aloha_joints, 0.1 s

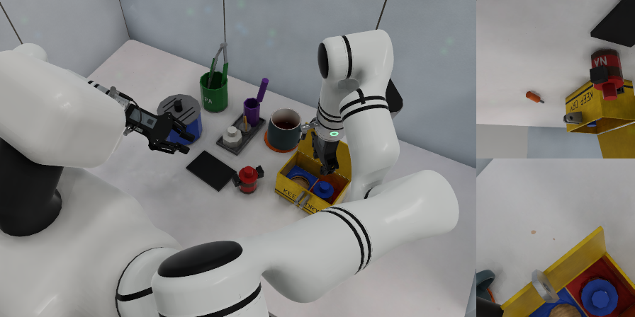R joints 57 89 -103 -75 55 99 82, 431 -204 177, 19 2 -98, -69 -71 -15, 33. L joints -10 -86 110 93 68 53 79, 318 57 199, 24 -88 -41, 97 26 0, 27. Camera -61 -293 835, 51 30 -81, 51 -86 0
[-0.169, -1.499, 1.926, 1.617, 1.188, 0.932, 1.386, 0.44, 0.995, 1.546, -1.802, -1.306, 0.952, 1.730, 1.432, 0.52]

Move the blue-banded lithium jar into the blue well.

[-0.169, -1.499, 1.926, 1.617, 1.188, 0.932, 1.386, 0.42, 0.990, 1.573, -1.858, -1.313, 0.918, 1.710, 1.387, 0.51]
